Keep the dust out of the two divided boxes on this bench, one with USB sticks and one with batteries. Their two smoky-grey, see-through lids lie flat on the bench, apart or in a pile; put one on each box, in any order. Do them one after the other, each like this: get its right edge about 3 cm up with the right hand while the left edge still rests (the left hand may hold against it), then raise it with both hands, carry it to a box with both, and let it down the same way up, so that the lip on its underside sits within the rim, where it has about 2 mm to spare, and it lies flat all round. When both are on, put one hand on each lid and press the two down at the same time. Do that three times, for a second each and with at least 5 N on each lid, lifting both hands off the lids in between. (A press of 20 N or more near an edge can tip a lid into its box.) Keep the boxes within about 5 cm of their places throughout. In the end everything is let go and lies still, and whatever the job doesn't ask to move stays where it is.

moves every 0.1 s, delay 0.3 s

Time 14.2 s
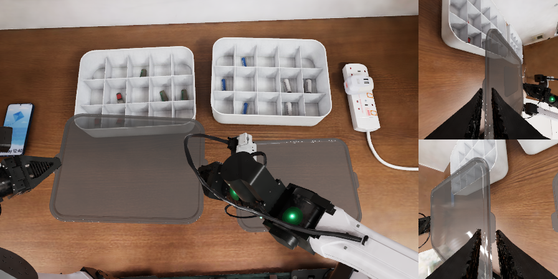C568 R489659299444568547575566494021 L415650303563556553567426498016

R476464540509494505500 L499499537
R476465542509493506500 L500499539500500499500
R476466543509493507500 L500496540502500500500
R475467543509493507500 L500495541503500500500
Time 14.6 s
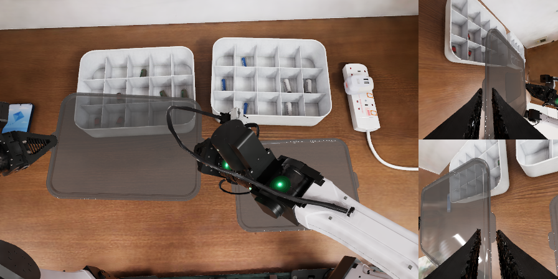C568 R488656311448570549579561497021 L413648314562557553568427499016

R474467544510494507500 L500495543504501499500
R474468543510494507500 L501496542504501499500
R476469544510494507500 L500496542504501499500
R477470544510495507500 L499495542504500500500
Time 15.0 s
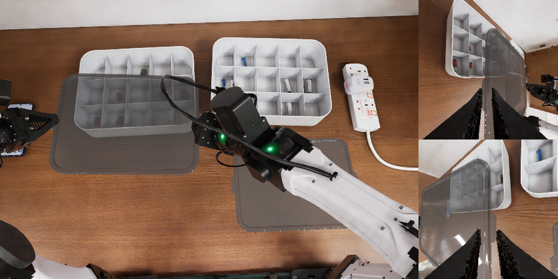C568 R487656326448569549580560499021 L412648327562556555568427498016

R478470544510495506500 L498495542504500500509
R481473544509496505500 L497498542503500501500
R482475545508497505500 L496500542
R485478544507498505500 L495502541502500501500
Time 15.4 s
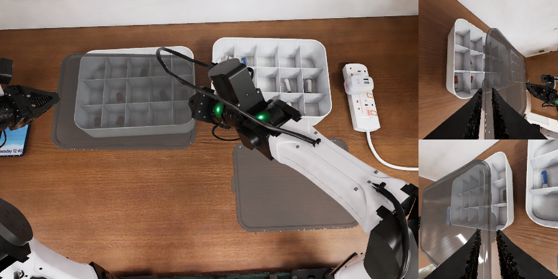C568 R485655340447568551580560503021 L410648340561554557568427497016

R486489540506499504500 L495511538
R487498536505499504500 L495519535
R489503532504500504500 L495522531
R489495522504500504500 L496514521501499503500
